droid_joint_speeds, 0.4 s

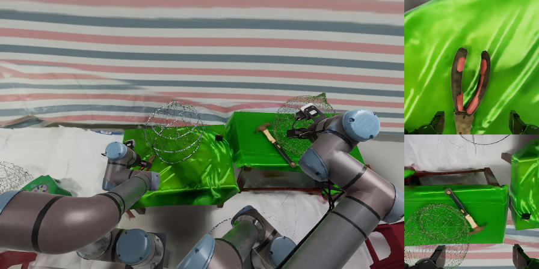R joints 45 -127 111 -95 -70 -40, 374 -333 415, 49 0 -87, 1 100 0, 88. L joints 86 -91 144 -160 -92 12, 406 367 46, 29 -6 -95, 26 97 2, 85. Camera -88 26 1076, 56 2 -83, 5 -100 1

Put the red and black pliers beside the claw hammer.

[0.00, 0.00, 0.00, 0.00, 0.00, 0.00, 0.00, -0.01, 0.18, 0.03, -0.14, 0.00, 0.05, 0.00]
